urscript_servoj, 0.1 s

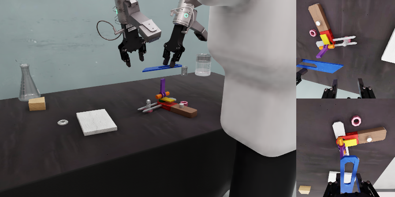R joints 112 21 -127 -74 -119 -22 -59, 474 -48 168, -3 35 -94, -100 -9 0, 34. L joints -93 46 93 -101 14 -28 -65, 460 94 192, 26 -26 -93, -4 96 -28, 45. Camera -321 454 366, 83 -44 -34, -46 -89 0
servoj([1.9583, 0.3587, -2.2115, -1.2933, -2.0756, -0.3910, -1.0261]) # right
rq_move(136) # right
servoj([-1.6297, 0.8017, 1.6246, -1.7646, 0.2422, -0.4842, -1.1398]) # left
rq_move(95) # left

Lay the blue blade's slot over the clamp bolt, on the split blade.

servoj([1.9576, 0.3605, -2.2137, -1.2920, -2.0752, -0.3933, -1.0249]) # right
rq_move(255) # right
servoj([-1.7020, 0.7174, 1.6933, -1.6856, 0.2964, -0.6976, -1.0726]) # left
rq_move(90) # left
